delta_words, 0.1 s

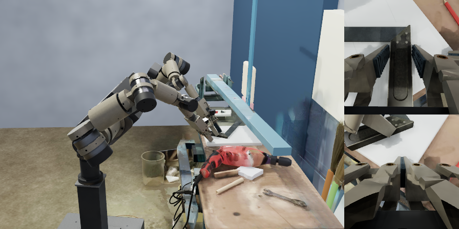R 184 748 1707, 52 76 38, 59 0 -81, 0. L 230 743 1786, 55 79 -27, -45 0 -90, 36. Base. Camera 782, 0 34 94, 100 0 0

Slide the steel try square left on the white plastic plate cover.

R right 0 tipaway 0 L away 4 cw 1 close 16
